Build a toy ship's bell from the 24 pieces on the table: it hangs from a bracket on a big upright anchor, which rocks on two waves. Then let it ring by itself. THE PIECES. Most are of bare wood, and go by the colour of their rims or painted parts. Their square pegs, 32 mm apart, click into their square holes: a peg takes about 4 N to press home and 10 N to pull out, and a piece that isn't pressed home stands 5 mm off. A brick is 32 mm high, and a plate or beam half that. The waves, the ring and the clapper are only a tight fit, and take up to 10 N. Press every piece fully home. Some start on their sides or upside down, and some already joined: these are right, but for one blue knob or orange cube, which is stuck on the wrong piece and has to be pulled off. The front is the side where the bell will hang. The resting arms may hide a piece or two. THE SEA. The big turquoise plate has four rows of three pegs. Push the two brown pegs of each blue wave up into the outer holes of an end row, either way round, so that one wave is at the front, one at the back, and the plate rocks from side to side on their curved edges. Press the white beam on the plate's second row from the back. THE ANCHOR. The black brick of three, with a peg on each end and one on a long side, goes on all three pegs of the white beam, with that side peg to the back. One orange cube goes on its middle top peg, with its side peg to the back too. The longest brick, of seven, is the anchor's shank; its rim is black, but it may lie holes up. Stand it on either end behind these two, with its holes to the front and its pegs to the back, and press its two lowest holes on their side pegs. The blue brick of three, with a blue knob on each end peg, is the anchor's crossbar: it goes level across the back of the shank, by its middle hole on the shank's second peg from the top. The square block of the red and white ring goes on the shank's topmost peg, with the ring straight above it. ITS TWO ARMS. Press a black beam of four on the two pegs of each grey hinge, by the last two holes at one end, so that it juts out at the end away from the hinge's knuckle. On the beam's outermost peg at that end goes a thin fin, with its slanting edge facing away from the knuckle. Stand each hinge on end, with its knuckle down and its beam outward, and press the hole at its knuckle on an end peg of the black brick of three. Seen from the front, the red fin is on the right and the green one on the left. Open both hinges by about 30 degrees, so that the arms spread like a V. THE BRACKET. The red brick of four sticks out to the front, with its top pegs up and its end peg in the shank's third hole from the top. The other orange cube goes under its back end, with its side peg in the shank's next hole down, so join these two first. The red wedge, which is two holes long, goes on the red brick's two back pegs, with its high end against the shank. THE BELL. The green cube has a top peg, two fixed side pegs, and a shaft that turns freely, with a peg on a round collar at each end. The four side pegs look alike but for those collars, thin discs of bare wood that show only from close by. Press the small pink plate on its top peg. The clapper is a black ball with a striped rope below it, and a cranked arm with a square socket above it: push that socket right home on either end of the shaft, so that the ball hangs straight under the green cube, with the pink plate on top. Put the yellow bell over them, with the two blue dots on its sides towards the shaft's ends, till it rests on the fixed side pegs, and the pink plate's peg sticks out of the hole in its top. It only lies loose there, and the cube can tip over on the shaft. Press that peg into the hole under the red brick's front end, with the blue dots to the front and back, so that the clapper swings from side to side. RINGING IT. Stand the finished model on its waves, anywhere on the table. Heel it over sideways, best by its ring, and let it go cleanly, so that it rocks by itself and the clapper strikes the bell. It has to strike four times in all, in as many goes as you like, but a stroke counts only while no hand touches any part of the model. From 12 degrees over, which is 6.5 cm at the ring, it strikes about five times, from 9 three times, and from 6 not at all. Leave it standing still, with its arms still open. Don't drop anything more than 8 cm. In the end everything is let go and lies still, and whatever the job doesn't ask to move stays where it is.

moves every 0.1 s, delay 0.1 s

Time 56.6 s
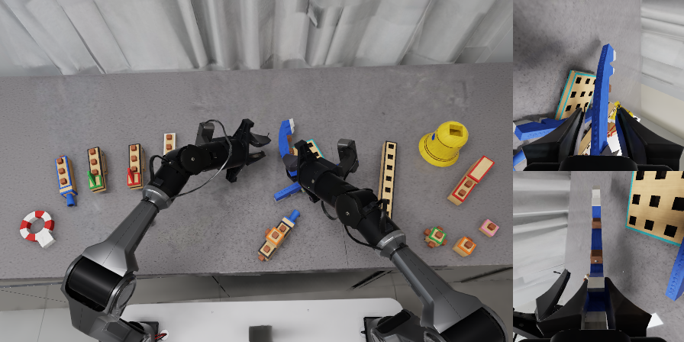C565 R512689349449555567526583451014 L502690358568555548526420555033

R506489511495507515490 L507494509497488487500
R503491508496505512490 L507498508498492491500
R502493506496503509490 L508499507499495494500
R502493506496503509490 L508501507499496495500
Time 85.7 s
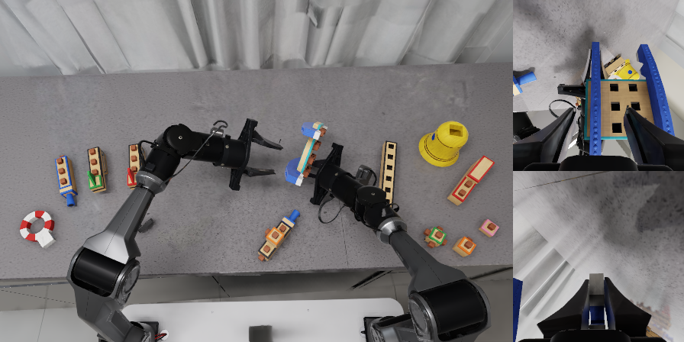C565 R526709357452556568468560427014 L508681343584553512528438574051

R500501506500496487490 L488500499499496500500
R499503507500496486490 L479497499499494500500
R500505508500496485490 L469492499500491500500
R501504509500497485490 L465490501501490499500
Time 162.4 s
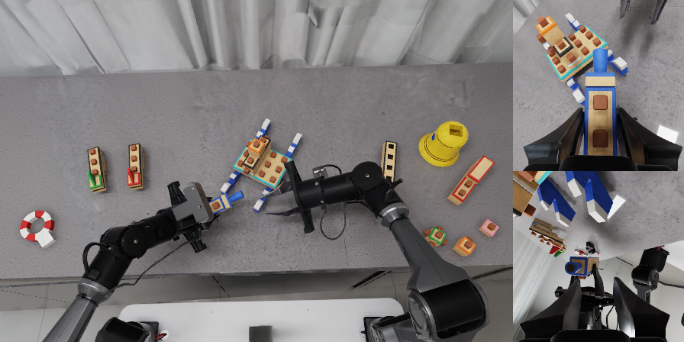C565 R499691320413549494529540413034 L470698321553569549544527414031

R502499501 L484501526490480501490
R502500501 L485504526490480501490
L484507527491479501490
L483511528492479501490
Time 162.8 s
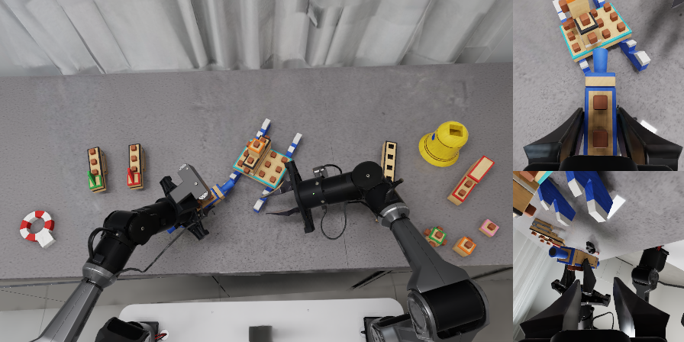C565 R499691320413549494529540413034 L466701326543577546562512422031

L482514528492479502490
L482518528493480502490
L483520527494481502490
L486513523498487502490
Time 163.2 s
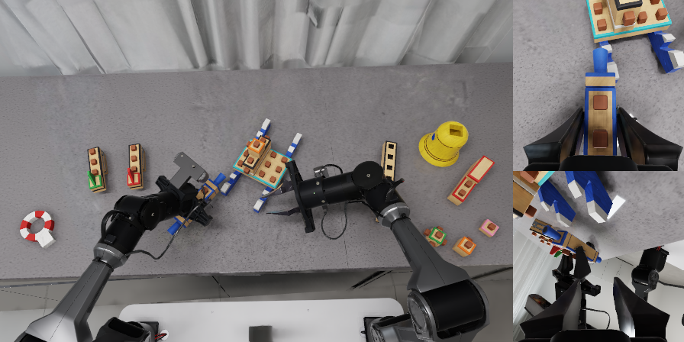C565 R499691320413549494529540413034 L462708331533585542578501437031

L489511520501491502490
L491509520503494502490
L492509519504495502490
L492508517504496503490
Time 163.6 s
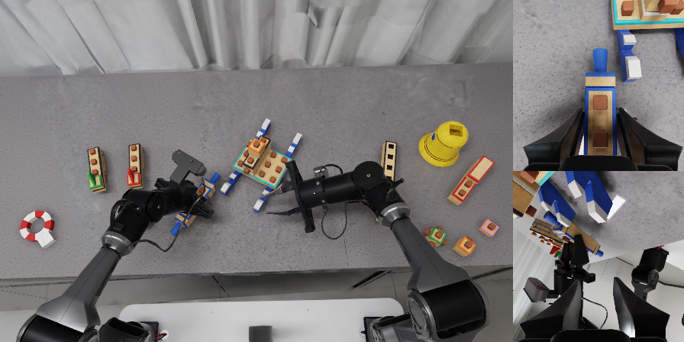C565 R499691320413549494529540413034 L460714333529587539584496447031

L493507514505498503490
L493507512506499503490
L493506511506500503490
L494506510506500503490
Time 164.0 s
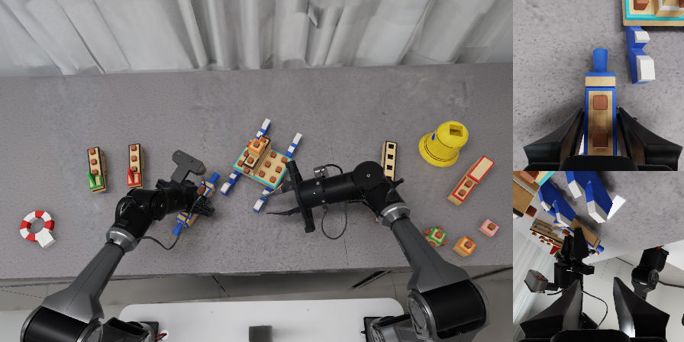C565 R499691320413549494529540413034 L460718334528588539586495450031

L495505510506501503490
L496505510506501503490
L496503510506501503490
L496502508505501503490
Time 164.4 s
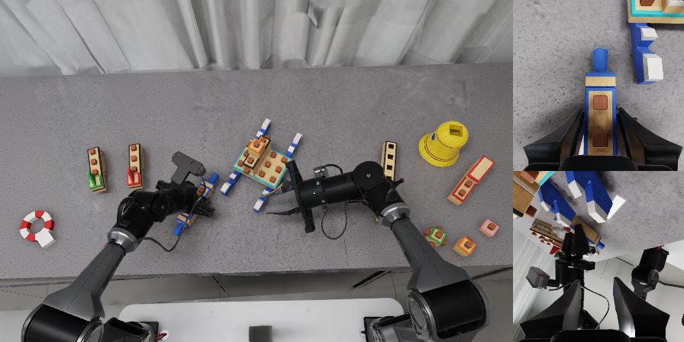C565 R499691320413549494529540413034 L459719335527587540587496450031

L495502507504501503490
L495502506504502503490
L495502506504502503490
L496502506504502503490
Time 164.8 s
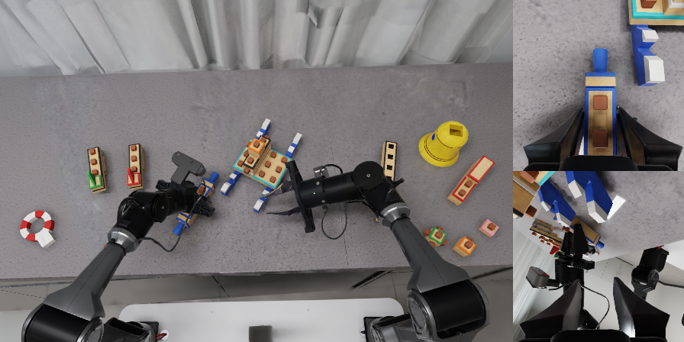C565 R499691320413549494529540413034 L459719336527587541587496450031

L496502505503501503490
L496502504502501503490
L496501504502500503490
L497501503502500502520
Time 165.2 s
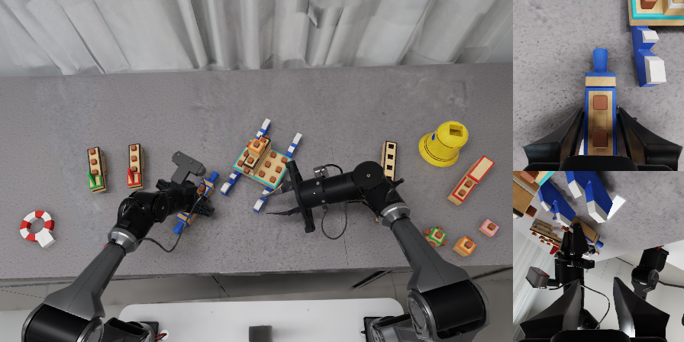C565 R499691320413549494529540413034 L459719336527587542586497450031

L497501503502501502520
L497501503502501502516
L499498503
L500496502
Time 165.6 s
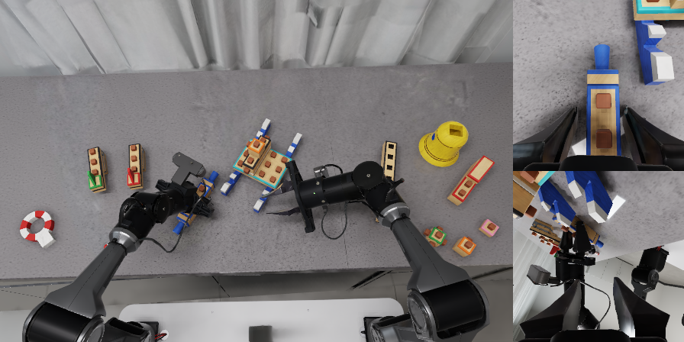C565 R499691320413549494529540413034 L458721336525587542586499450049

L500496501
L500497501
R512502506505499494515 L497485494
R525505512510498488515 L495473488500500499500
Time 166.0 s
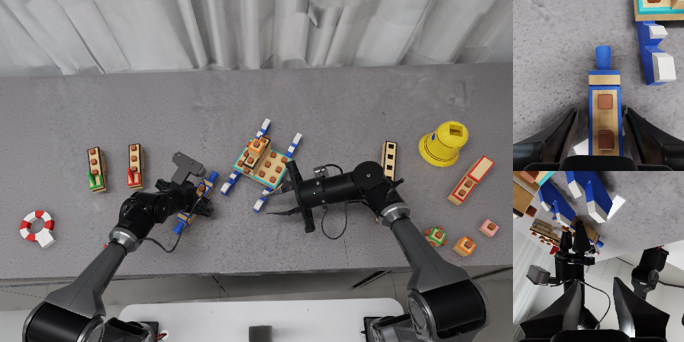C565 R500691320413550494529540413037 L458721337525587543586500449049

R534506517513498484508 L492465482
R537508517515498483500 L491462481498499498500
R538508517516498482500 L488469482498498498500
R538508517516498482500 L486475483498496498500
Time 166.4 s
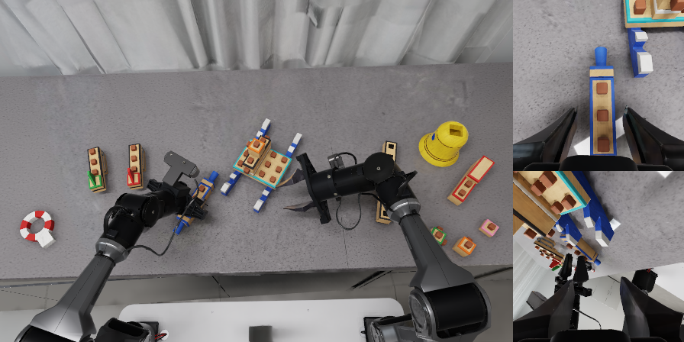C565 R510693326422563500537546419048 L455711332526586543586500449049

R538507518515497482500 L476486484498491498500
R538507520515497482500 L467492486498486498500
R528506515512497486500 L472498489498488499500
R527507515511497486500 L469504488497487500500
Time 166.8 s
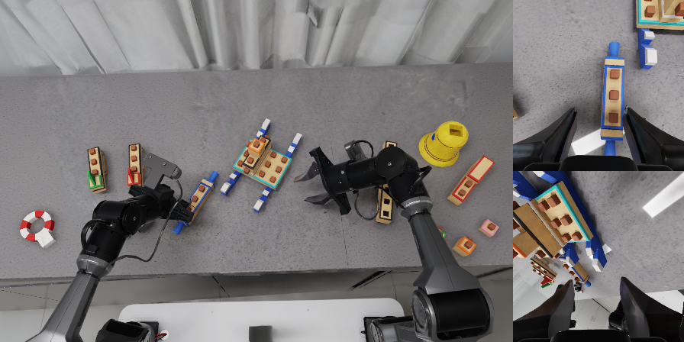C565 R521694331434575507548550428048 L447704328523586546591499457049

R529507516511497486500 L464507488497485500500
R528506517511497486500 L466507489497485500500
R530507518511497485500 L464507488497484500500
R532507520511496484500 L461507488497483500500
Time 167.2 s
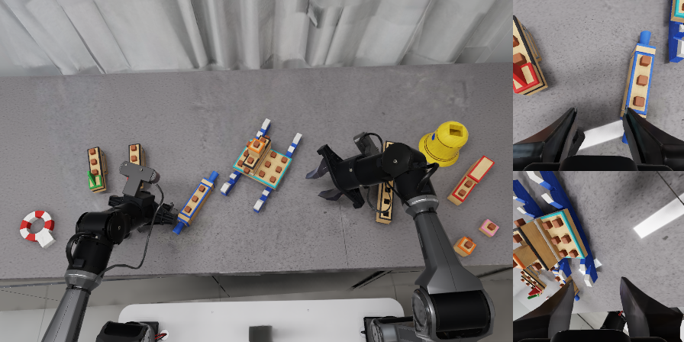C565 R528695334443581512558550436048 L437705325515586549596499472049

R531508520510496485500 L465507488497485499500
R533509521510496484500 L463508488497484499500
R535509522510495483500 L462508488497484499500
R533508521509496484500 L467508489497486499500
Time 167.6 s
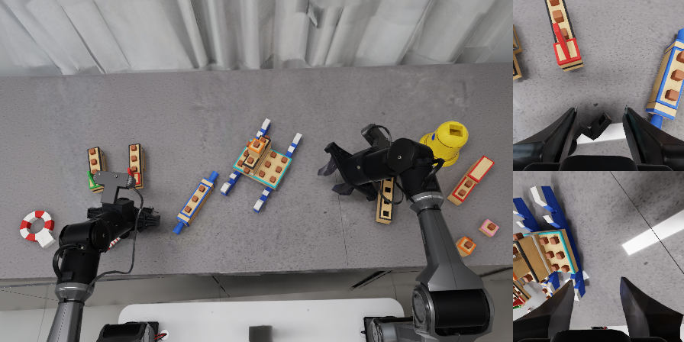C565 R537696337453587516568547443048 L424705322506586551599499490049

R535508522509495483500 L466508488497485499500
R538509523508495482500 L464508488497484499500
R536508522508495483500 L467508489497486499500
R538508522508495483500 L465508488497485499500
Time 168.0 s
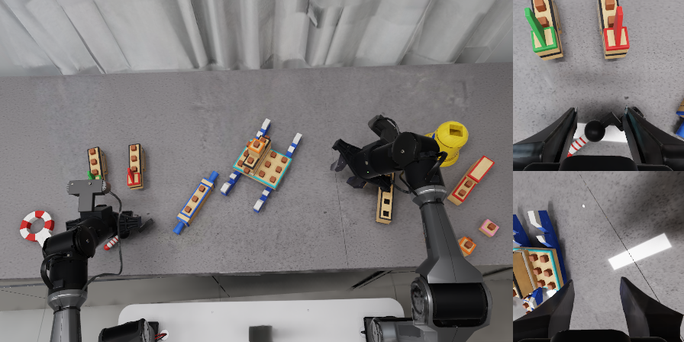C565 R545698342465592520577540451048 L412706319496586551600500508049

R540507523508494482500 L463509488498485499500
R538506522508495482500 L467508489498486499500
R539505523510495482500 L467507490498486499500
R541505525511495481500 L464506491499484498500
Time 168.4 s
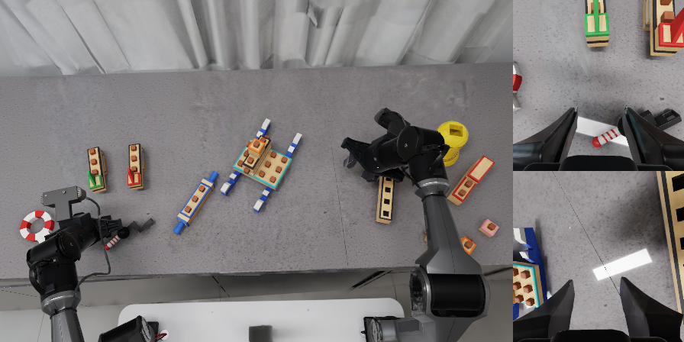C565 R554700346476595521585531458048 L400707314487586549597501525049

R539503526512496482500 L466507492499485498500
R541502527514496481500 L464508493499485498500
R543501528515495481500 L462508493499484498500
R540501526514495482500 L465507494499486498500
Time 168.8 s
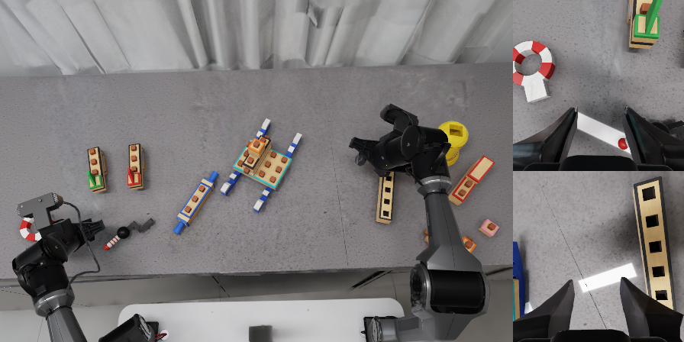C565 R563702351486595527591523465048 L388708310478586546591501541049

R540502525514495481500 L465506495500486498500
R538502524514496482500 L465504495500486499500
R537501524514496482500 L467504496500487499500
R531498522512497485500 L474503497500489499500
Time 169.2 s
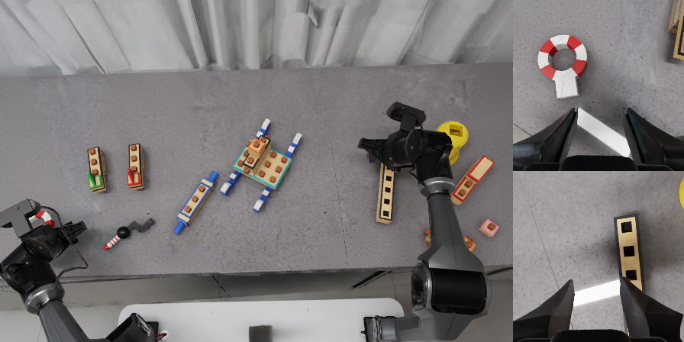C565 R572704355496593535595515471048 L378709307472586542584501555049

R528498521511497486500 L478505499500491499500
R525498520510497487500 L481506500500493499500
R523500519510497488500 L483507501500494499500
R522499519509498489500 L485506501500495499500
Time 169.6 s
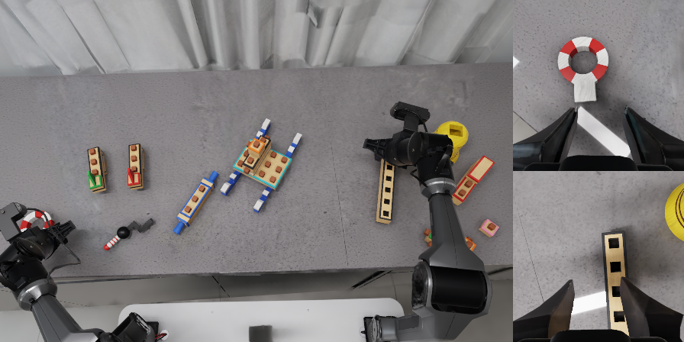C565 R576705358501592540596510474048 L371711306469586539579501562049

R521498518509498489500 L486505501500495499500
R520497518509498489500 L487504501500496500500
R520496517509498489500 L488504501500496500500
R519496518509498489500 L488504501500496500500
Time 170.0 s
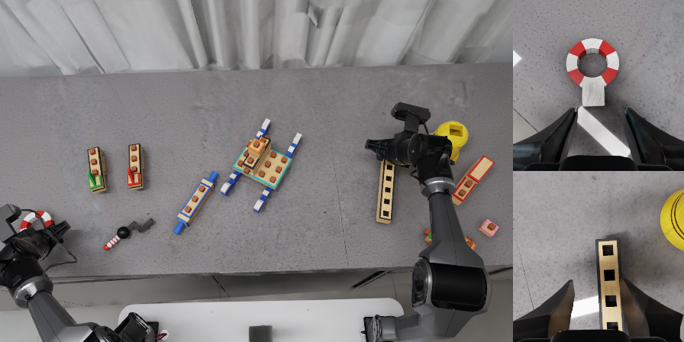C565 R579707359504591542597507475048 L368712306467586538576500565049

R518495516509498490500 L490504501500496499500
R516494515509498491500 L492503502
R514493514508498492500 L495501502
R513492514508498492500 L496501502
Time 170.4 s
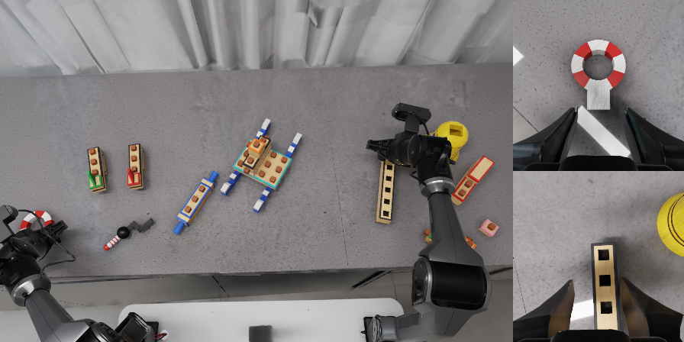C565 R580708360505590543597506476048 L366713306466587537574500567049

R513491513508498492500 L496501501
R513491513508498492500 L496501501
R511492512507499493500 L497501501
R507493510506499495500 L498500501
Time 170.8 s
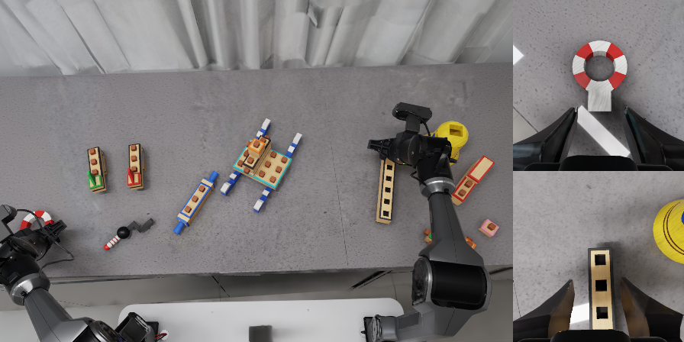C565 R582708362508589545597503477048 L366713306466587537574500568049

R504494507504499497500
R501496504
R500498502
R500498501
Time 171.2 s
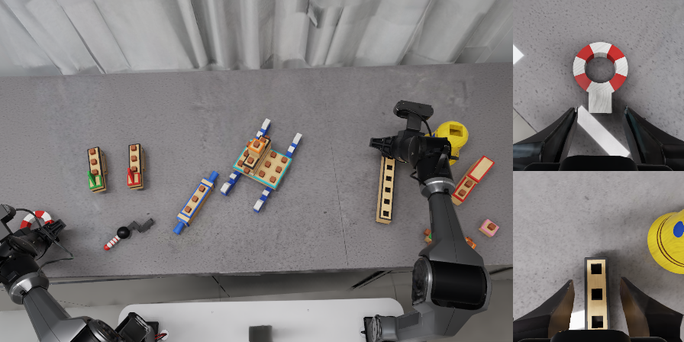C565 R583707364510587548598501478048 L365713306466587537573500568049

hold
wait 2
R501506505 L498505502
R501512508 L497510504
R501513508 L497510504
